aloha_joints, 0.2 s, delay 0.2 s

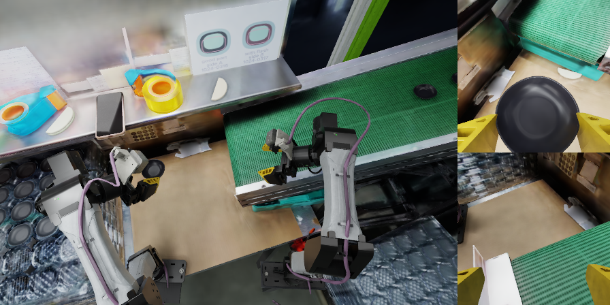R joints -6 85 92 -91 -60 -81, 263 -114 313, 15 85 -50, 98 -18 -1, 78. L joints 33 59 82 -90 56 68, 202 199 342, 64 -57 -52, -70 -71 -8, 58. Camera -90 -33 927, 52 3 -85, 3 -100 -2
[0.582, 1.029, 1.429, -1.568, 0.971, 1.190, 0.62, -0.104, 1.480, 1.612, -1.581, -1.048, -1.420, 0.83]

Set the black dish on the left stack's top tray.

[0.824, 1.101, 1.412, -1.589, 1.006, 1.246, 0.54, -0.106, 1.477, 1.618, -1.587, -1.057, -1.425, 0.83]
